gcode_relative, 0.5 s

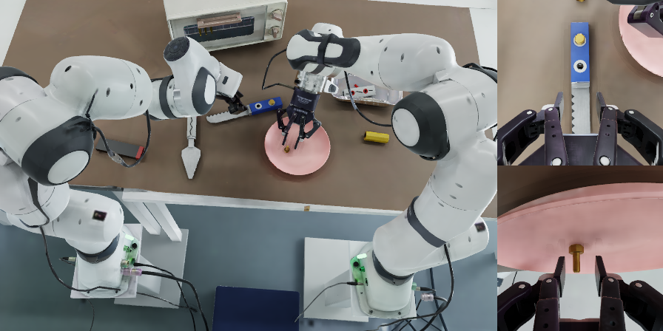R 310 -111 27, -72 21 -66, -30 -95 3, 33. L 419 45 60, 16 -42 -89, -94 -34 -1, 43. Camera -223 -1 1111, 38 1 -92, 7 -100 2

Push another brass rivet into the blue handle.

T1 G91 G1 X0.1 Y-0.1 Z0.0 A0.0 B0.0 C0.0 S33.6
T2 G91 G1 X0.0 Y0.0 Z0.0 A0.0 B0.0 C0.0 S43.8
